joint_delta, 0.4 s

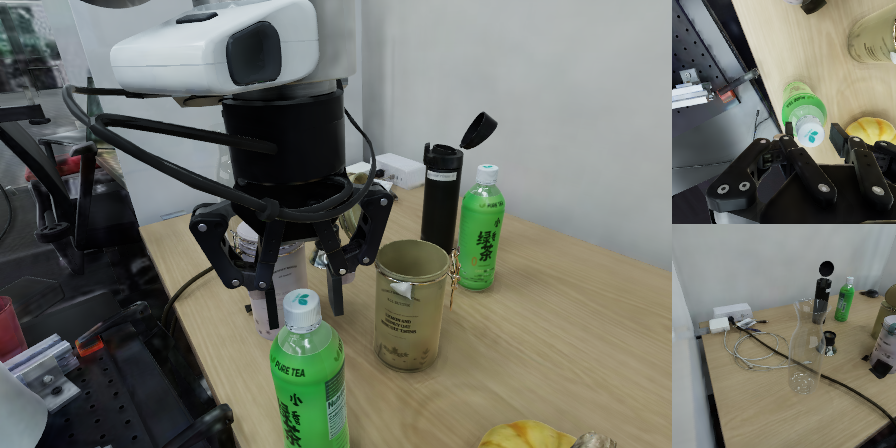R joints -6 -30 -37 -164 -26 137 97, 263 -210 203, 0 1 -100, 88 -48 0, 47. Camera 126 -414 394, 58 68 -44, 74 -67 -5

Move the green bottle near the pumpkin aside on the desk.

R497497508491492506508453
